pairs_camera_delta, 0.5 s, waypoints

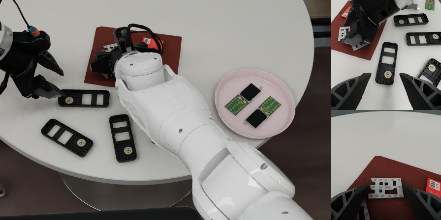R -114 -137 1067, -31 -37 88, 94 -24 23, 50. L -216 -56 943, 49 36 79, 20 84 -50, 45. Camera 853, 8 -53 -85

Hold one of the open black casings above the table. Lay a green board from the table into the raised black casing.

R: position x=-1 y=+0 z=-1 rotation rx=+0.0 ry=-0.5 rz=+0.3 grip=+15 | L: position x=+0 y=-1 z=+0 rotation rx=+0.0 ry=-0.1 rz=+0.1 grip=-1
